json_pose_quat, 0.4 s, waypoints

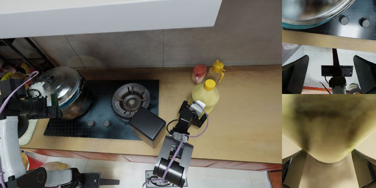R 329 -433 84, 71 -63 -32, -67 -74 -2, 87. L 271 277 314, 45 2 -89, 1 -100 -1, 87. Camera -22 -211 915, 51 9 -85, -3 -99 -12
{"right": {"position": [0.329, -0.433, 0.084], "rotation": [0.203, 0.754, -0.298, 0.548], "gripper": 0.087}, "left": {"position": [0.271, 0.277, 0.314], "rotation": [0.008, -0.972, -0.003, -0.233], "gripper": 0.087}}

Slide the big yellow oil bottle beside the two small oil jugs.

{"right": {"position": [0.350, -0.511, 0.099], "rotation": [0.281, 0.692, -0.346, 0.567]}}
